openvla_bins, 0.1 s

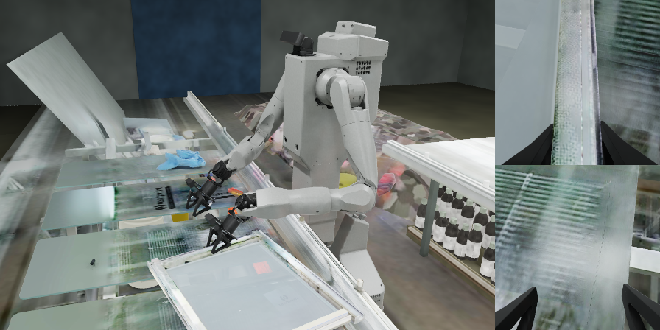R -235 190 1835, -62 78 -8, -48 -30 82, 72. L -136 315 1643, -62 78 -9, -49 -30 82, 37. Camera 880, 0 -94 -34

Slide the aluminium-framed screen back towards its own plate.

128 128 128 128 128 128 206 129 128 127 126 127 128 207
